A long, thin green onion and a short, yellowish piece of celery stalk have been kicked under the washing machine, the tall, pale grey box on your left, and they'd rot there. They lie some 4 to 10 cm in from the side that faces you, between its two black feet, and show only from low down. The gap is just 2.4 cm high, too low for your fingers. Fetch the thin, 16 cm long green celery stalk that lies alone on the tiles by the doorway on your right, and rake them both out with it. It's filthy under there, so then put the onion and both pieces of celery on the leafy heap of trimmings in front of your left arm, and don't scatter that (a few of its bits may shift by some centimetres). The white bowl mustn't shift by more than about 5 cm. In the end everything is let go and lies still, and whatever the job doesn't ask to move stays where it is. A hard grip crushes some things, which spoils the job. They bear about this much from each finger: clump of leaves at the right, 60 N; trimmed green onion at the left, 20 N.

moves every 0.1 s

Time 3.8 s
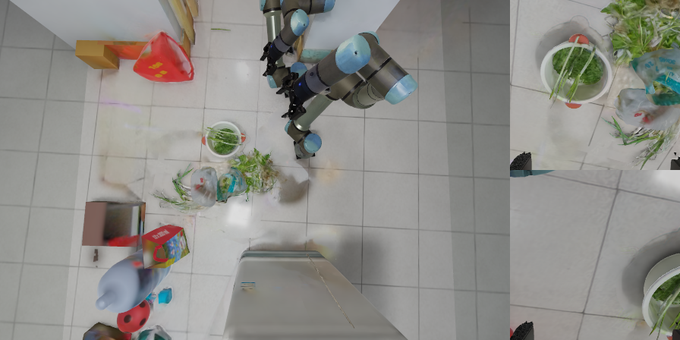C585 R508754408455589489513494401088 L521682326452587493519502402087

R504495496501499500460
R509489492502499500460
R513481487503498501460
R515477486503498502460
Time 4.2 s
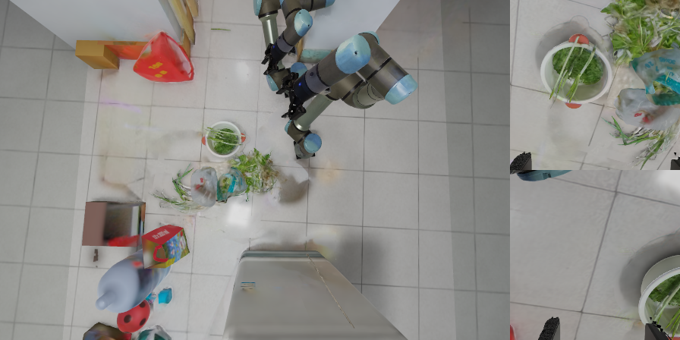C585 R510751406455589490515497401058 L521682326452587493519502402087

R515473484503498504474
R514471484503498505485
R511471484502498506494
R510471485500497507500
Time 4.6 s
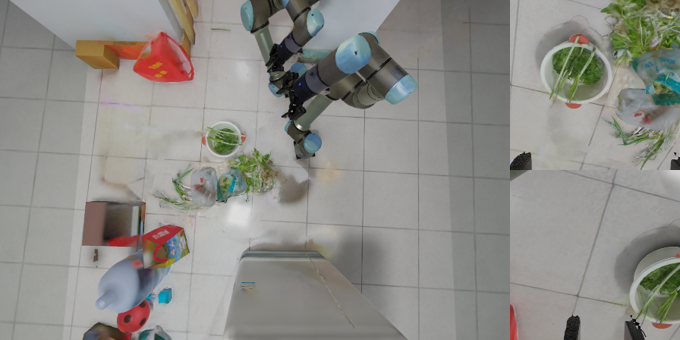C585 R515741401450586492518501402032 L521682326452587493519502402087

R507474487499497506500
R506477488499497506500
R503488494500499503500
R502495496
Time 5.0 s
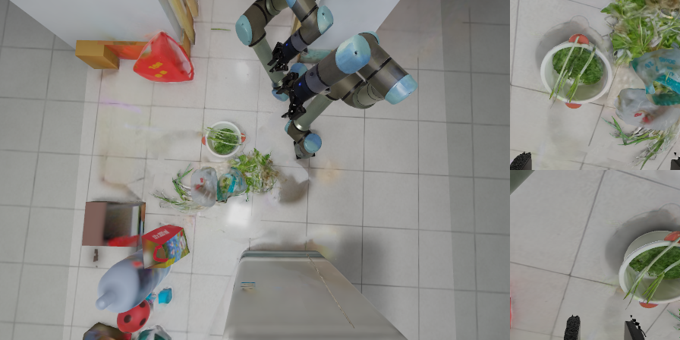C585 R517733396444582489521502402032 L521682326452587493519502402087

hold
hold
R482495515
R447489545501500502500
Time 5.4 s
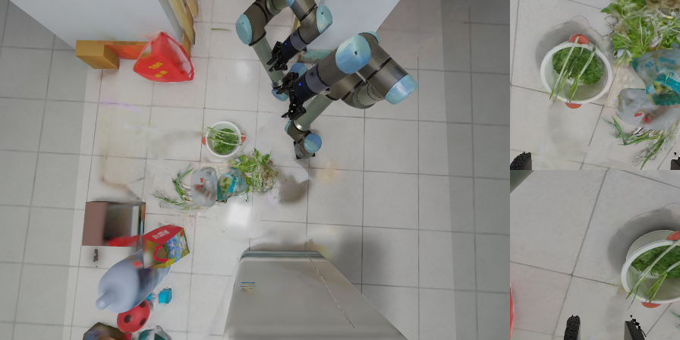C585 R516733397444582490521502402032 L521682326452587493519502402087

R432489559501500503500
R455494540
R486499513
hold
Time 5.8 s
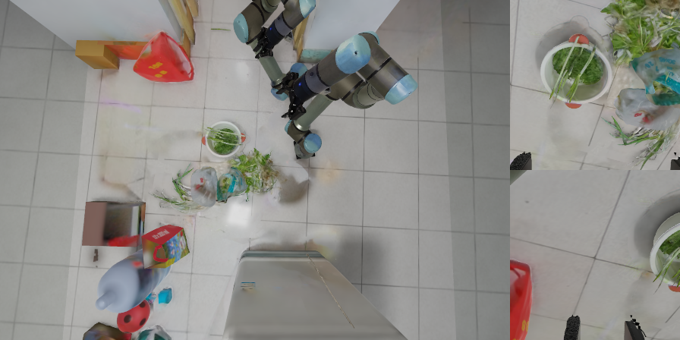C585 R499730412442581491520503402032 L521682326452587493519502402087

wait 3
R496500504
R485500519500501498500
R469501541500503496500
R453506566500505494500
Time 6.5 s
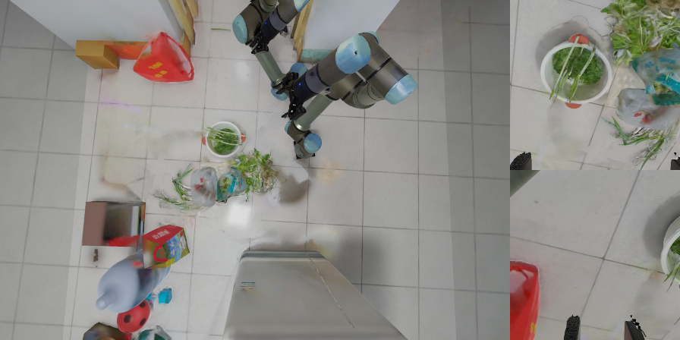C585 R492730421444582492519503402032 L521682326452587493519502402087

R440513586501506493500
R431525605500506491500
R426539620500507490500
R426557633500508489500
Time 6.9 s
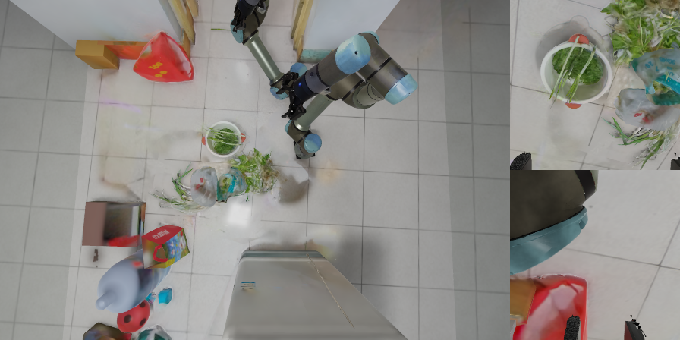C585 R471737453451587496512502401032 L521682326452587493519502402087

R453542587500505493500
R457554589500505492500
R456572602500505491500
R462565590500505492500
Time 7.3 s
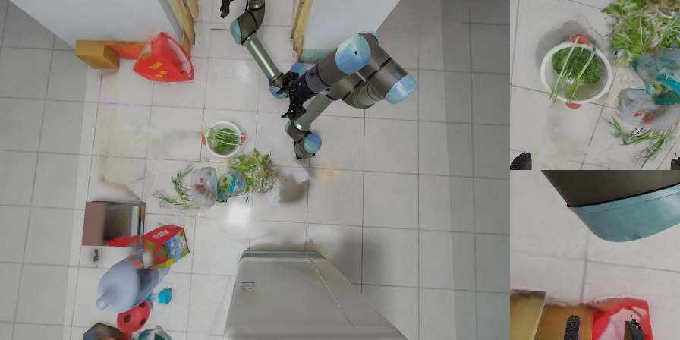C585 R450762496462593500504501400032 L521682326452587493519502402087

R470574585499504493500
R473590590499505492500
R477581580499504492500
R486581569499504493500
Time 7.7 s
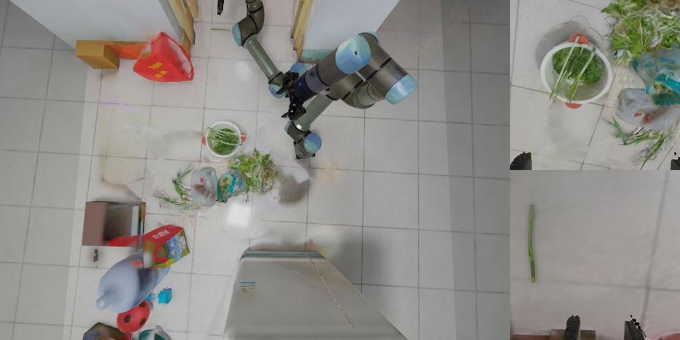C585 R441788523470595501499500400032 L521682326452587493519502402087

R490589567499504493500
R491617581499505491500
R498601562499504493500
R502579544499503495500
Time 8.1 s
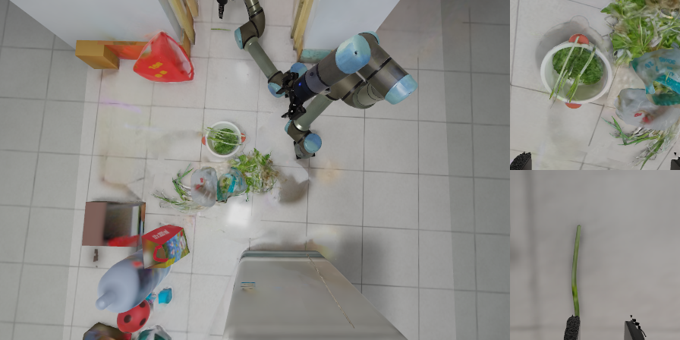C585 R439824548479598501493500400032 L521682326452587493519502402087

R503551526499502496500
R502523511
R501507502
R500502500
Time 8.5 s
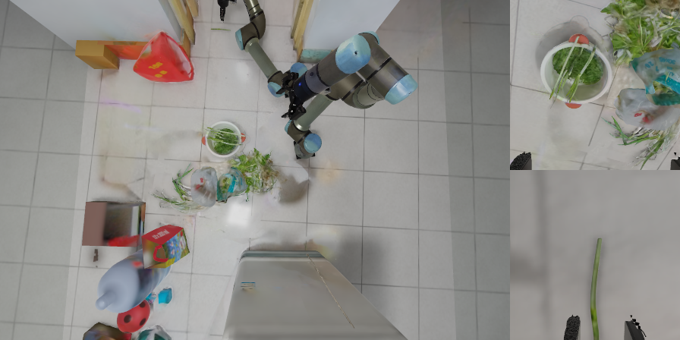C585 R439833553481598501492500400032 L521682326452587493519502402087

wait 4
R491524503
R474567507500498499500
R468586507500497498500
R480557503
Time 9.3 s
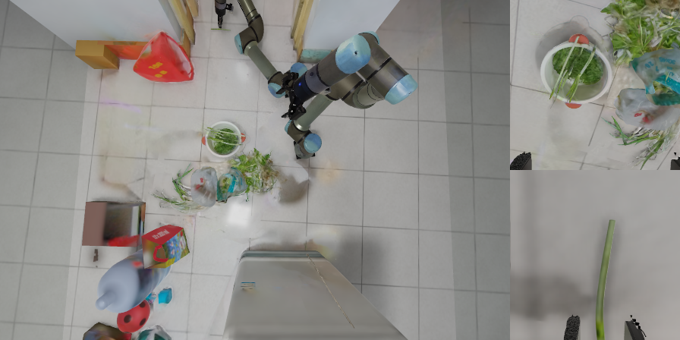C585 R431854555483598501494500400032 L521682326452587493519502402087

R495518501
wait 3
R500501500
R500502500
R500503500
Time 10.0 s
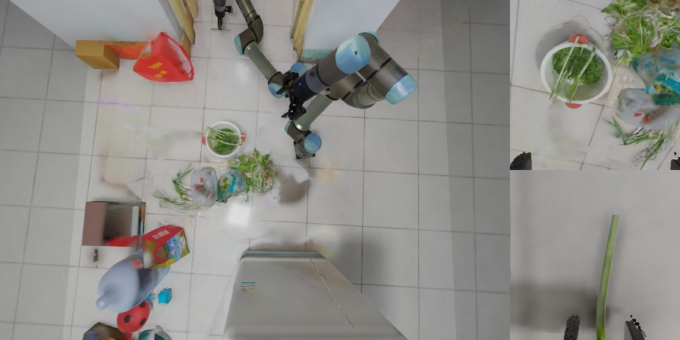C585 R431857555483599501495500400032 L521682326452587493519502402087

R500503500
R500503500
R500503500
R500503500
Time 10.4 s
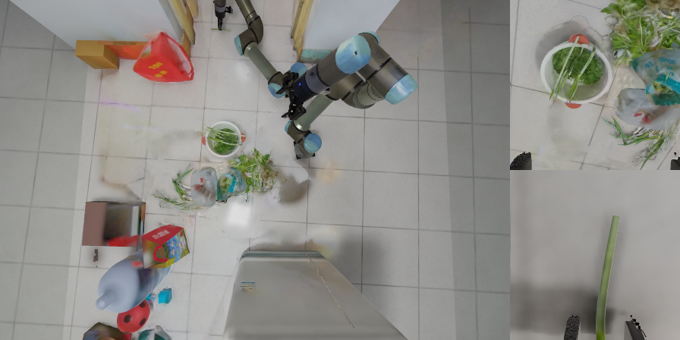C585 R431858555483599501495500400032 L521682326452587493519502402087

hold
R500502500
R499502500
R499503500
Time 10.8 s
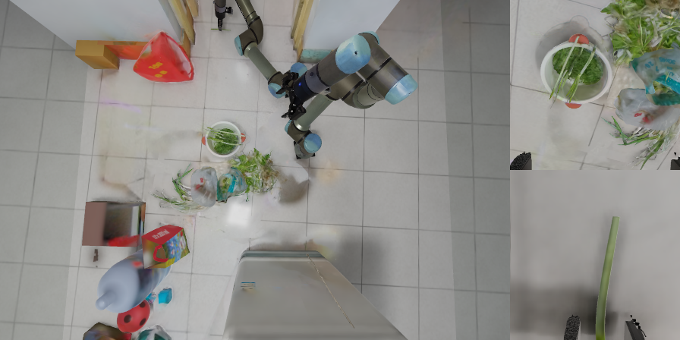C585 R431858555483599501495500400032 L521682326452587493519502402087

R499503501
R500503500
R500503500
R500503500
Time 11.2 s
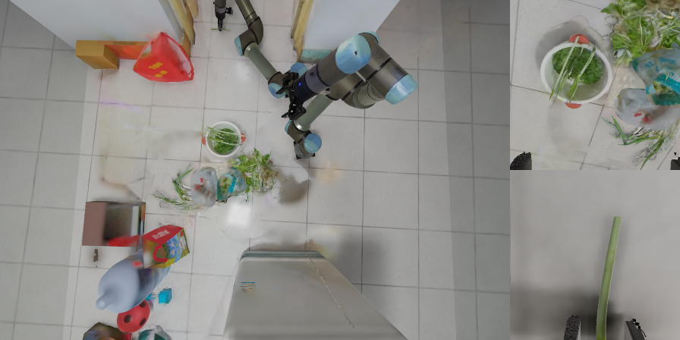C585 R431860555483599501495500400032 L521682326452587493519502402087

R500502500
R500503500
R500503500
hold
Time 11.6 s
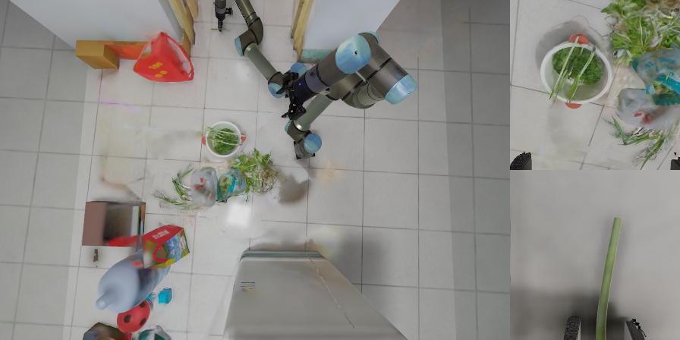C585 R431860555483599501495500400032 L521682326452587493519502402087

R500502500
R500502500
R500503500
R500502500
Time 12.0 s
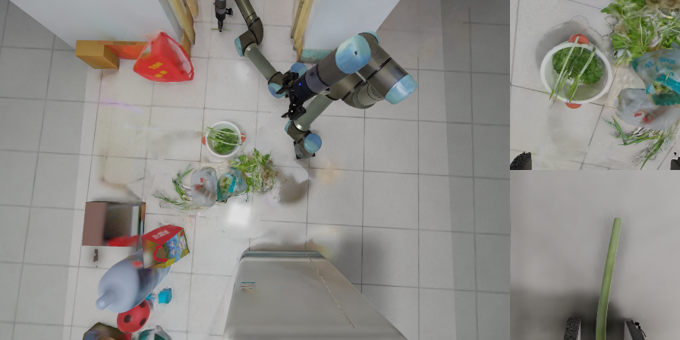C585 R431861555483599501495500400032 L521682326452587493519502402087

R500503500
R499503501
R499503501
R500500500
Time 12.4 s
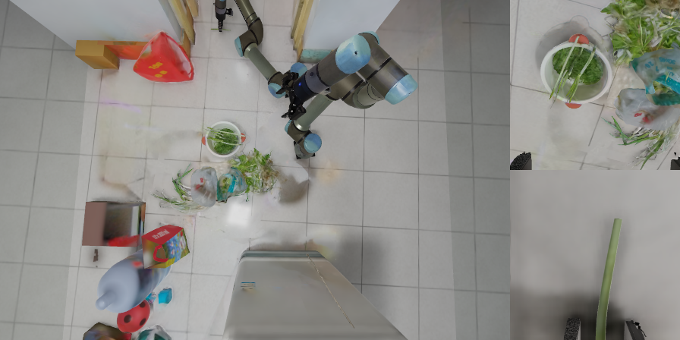C585 R431861555483599501495500400032 L521682326452587493519502402087

hold
R500499499
hold
R500499500500500500469
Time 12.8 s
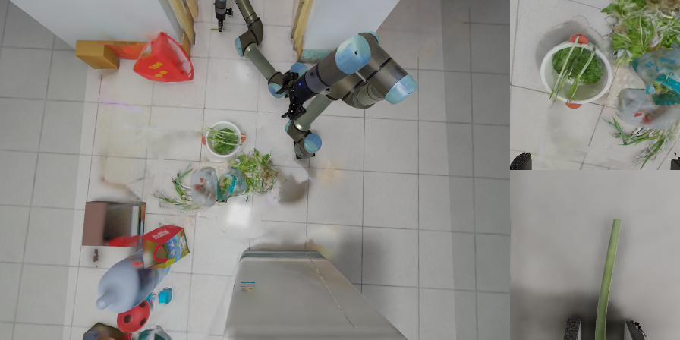C585 R431861555483599501495500400032 L521682326452587493519502402087

R500499500500500500469
R500499500500500500469
R500496500500500500484
R499482496500499500495
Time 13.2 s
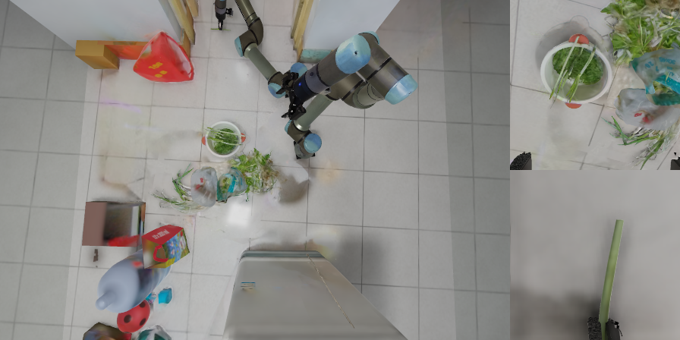C585 R431861555483599501495500400005 L521682326452587493519502402087

R499470491500498500500
R497459474500494501500
R495459460500491502496
R494459449500488502496
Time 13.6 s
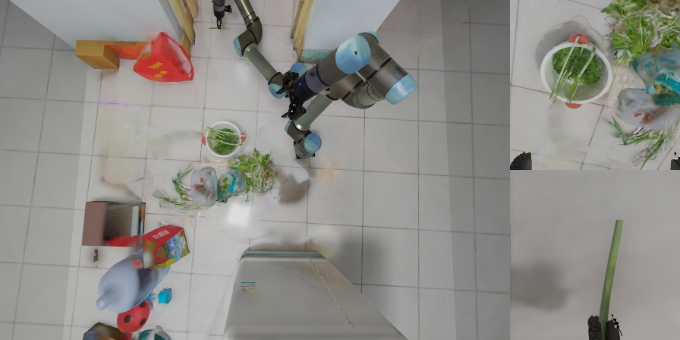C585 R430847545482598499502500400005 L521682326452587493519502402087

R494463448500488502496
R494463447500488502496
R494463447500489502496
R494463448500489502496
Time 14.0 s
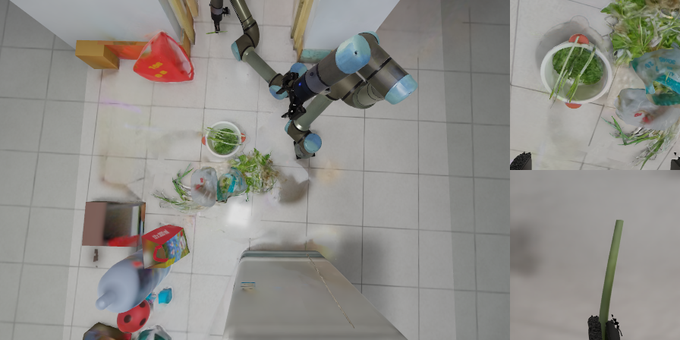C585 R428836528481598496515499401005 L521682326452587493519502402087

R494461448500488502496
R494460448500488502496
R495459447500488502496
R495459448500489502496
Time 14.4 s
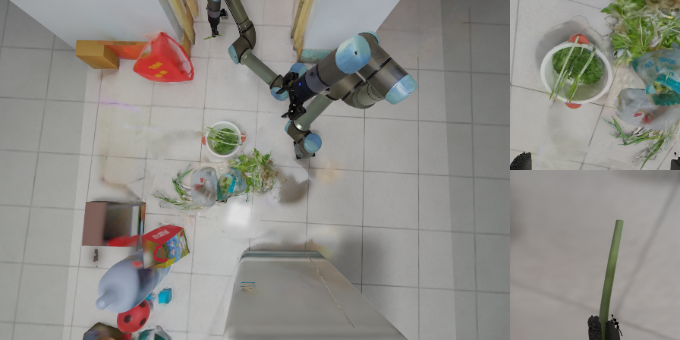C585 R426823510480598493529499404005 L521682326452587493519502402087

R495460448499488502496
R494460448499488502496
R495460447499488502496
R495459447500489502496
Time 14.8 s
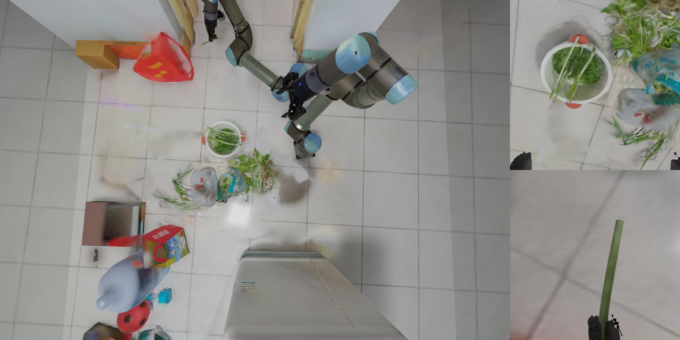C585 R424807488479597489545499411005 L521682326452587493519502402087

R495460447500489502496
R495460447499488502496
R495460447499488502496
R495460448499488502496
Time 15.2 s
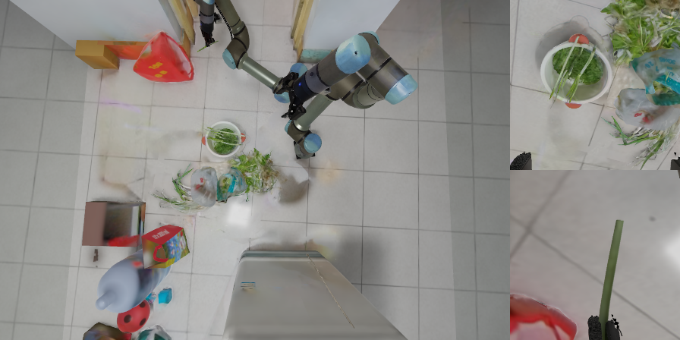C585 R423793470479597484557499418005 L521682326452587493519502402087

R495460447499489502496
R495460447499488502496
R496460447499488502496
R496465454499490502496
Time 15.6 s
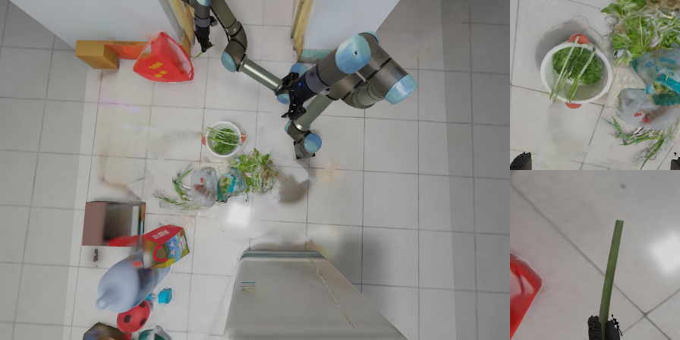C585 R421780451480596480568499427005 L521682326452587493519502402087

R497470461499492501496
R498483478500495501496
R500491490
R500498499
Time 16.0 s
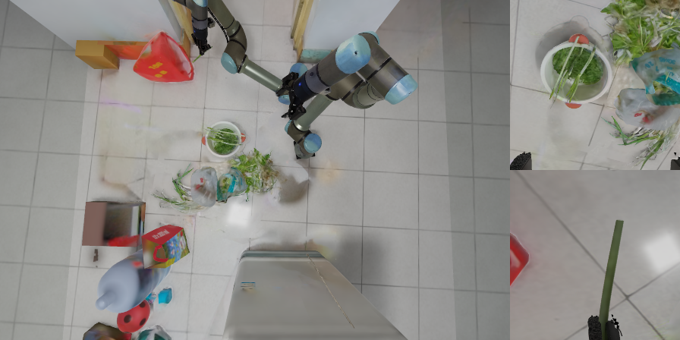C585 R420774443480596479573500431005 L521682326452587493519502402087

hold
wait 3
R490516490500497500496
R465561463502490498496
R441624421504480496496
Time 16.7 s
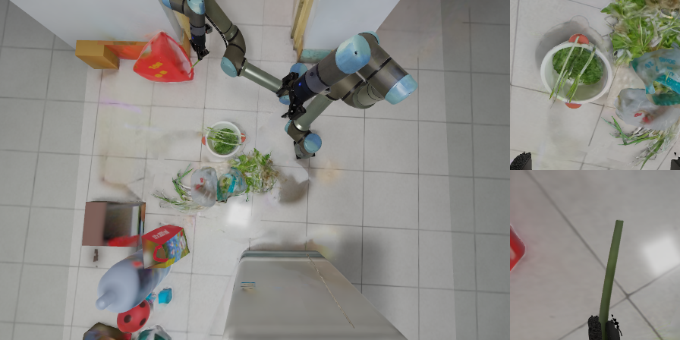C585 R413786435483596479578500437005 L521682326452587493519502402087

R454602434504484497496
R462625411504480497496
R475645392505478497496
R481630401504480497496
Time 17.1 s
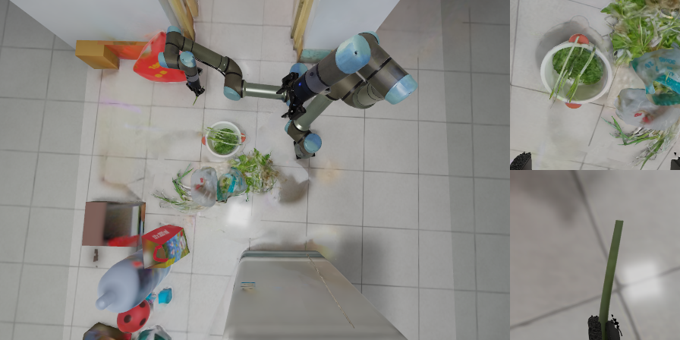C585 R399835400492598481591500460005 L521682326452587493519502402087

R499607419504484498496
R504574445503489499496
R506563452502491498496
R503517489
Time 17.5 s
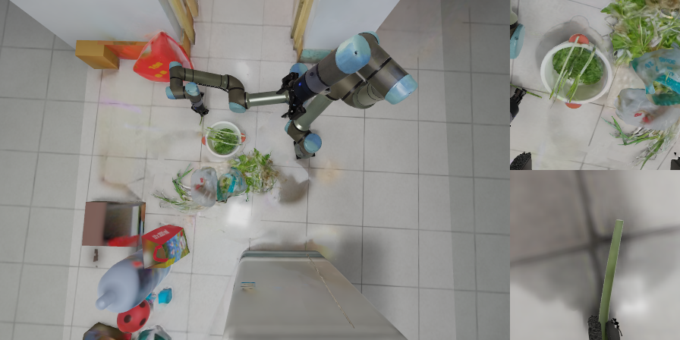C585 R399859381495598483596500472005 L521682326452587493519502402087

R501503500
R500502501
R500502500
hold
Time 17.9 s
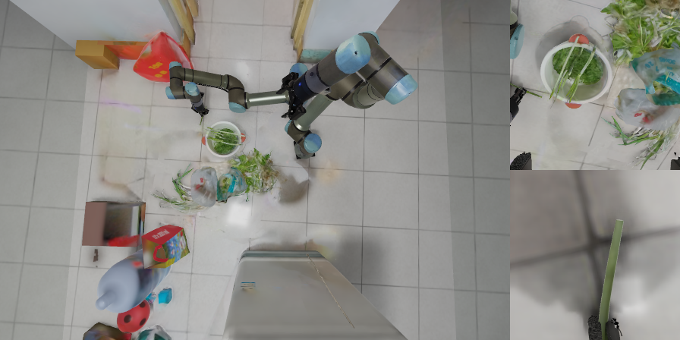C585 R399860381496598483596499472005 L521682326452587493519502402087

hold
R500501500
R500502500
R500503500
R500504500
R500505500
R500504500
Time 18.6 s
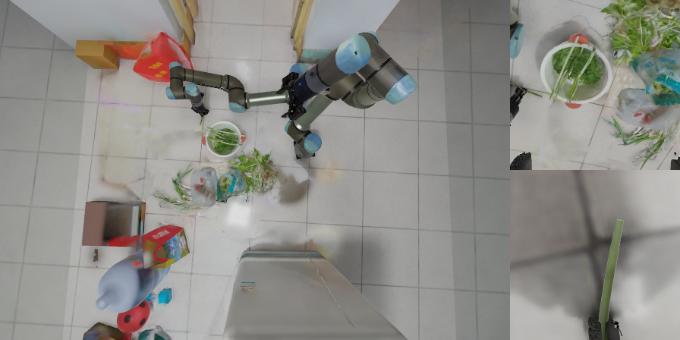C585 R399861381496598483596499472005 L521682326452587493519502402087

R501504500
R501504500
R501504500
R500500500
